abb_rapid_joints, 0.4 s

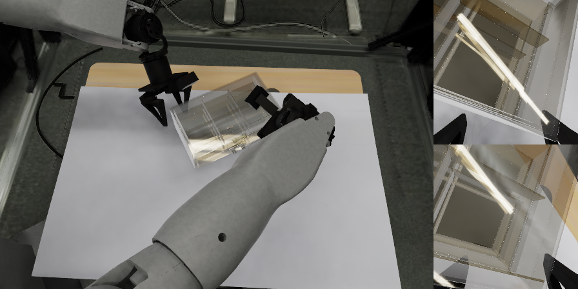R joints -56 -12 56 35 18 14 58, 798 -41 67, 17 50 -85, 90 28 35, 72. L joints 48 41 -72 -73 39 31 55, 595 109 52, -10 -67 -73, -89 -27 37, 71. Camera 508 -273 726, 19 35 -92, 86 -50 -2
T_ROB_R: MoveAbsJ [-55.8,-12.4,56.3,35.1,17.8,13.7,58.0], vmax, fine, tool0;
T_ROB_R: g_MoveTo 71.6;
T_ROB_L: MoveAbsJ [48.4,41.3,-72.5,-72.8,38.9,30.6,55.2], vmax, fine, tool0;
T_ROB_L: g_MoveTo 71.0;

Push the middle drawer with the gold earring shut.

T_ROB_R: MoveAbsJ [-55.5,-12.9,56.3,36.5,17.8,13.4,58.5], vmax, fine, tool0;
T_ROB_R: g_MoveTo 72.2;
T_ROB_L: MoveAbsJ [48.2,41.2,-72.4,-73.2,39.2,30.8,55.0], vmax, fine, tool0;
T_ROB_L: g_MoveTo 71.3;
